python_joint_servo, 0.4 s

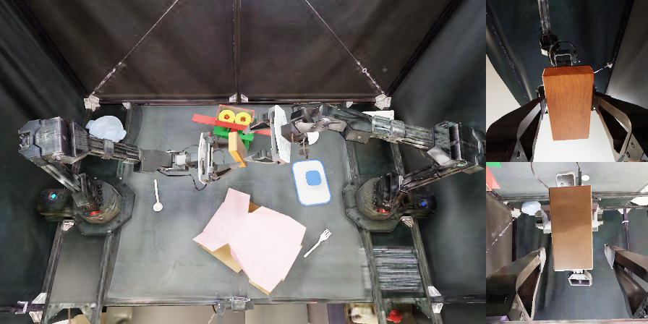R joints -13 -15 12 15 44 159, 67 -24 324, 1 78 -63, -100 0 -1, 72. L joints 17 3 49 -162 67 -10, 69 5 269, -1 -97 25, 100 -1 1, 55. Camera -308 4 1033, 42 -2 -91, -2 -100 1
right.servo_j([-0.230, -0.266, 0.212, 0.258, 0.770, 2.781])
right.gripper.move(0.072)
left.servo_j([0.291, 0.051, 0.847, -2.833, 1.165, -0.175])
left.gripper.move(0.055)

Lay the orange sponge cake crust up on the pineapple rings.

right.servo_j([-0.217, -0.236, 0.213, 0.256, 0.737, 2.793])
right.gripper.move(0.073)
left.gripper.move(0.014)
